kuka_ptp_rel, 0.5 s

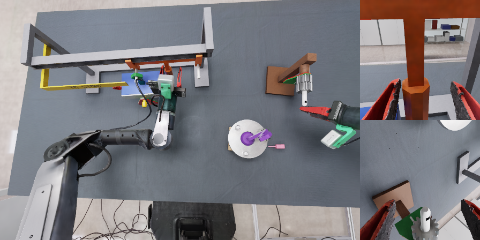R joints 31 98 -62 10 -47 -134, 401 -373 190, 32 51 -80, 18 80 57, 63. L joints -8 159 -68 122 84 -88, 548 52 196, 99 -13 -6, -13 -99 -3, 51. Camera 304 -8 717, 15 7 -99, -2 -100 -7

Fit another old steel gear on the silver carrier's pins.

R: PTP_REL {A1 -0.91, A2 0.41, A3 -0.85, A4 -16.49, A5 9.75, A6 8.12}
R: GRIP(64.0)
L: GRIP(50.7)
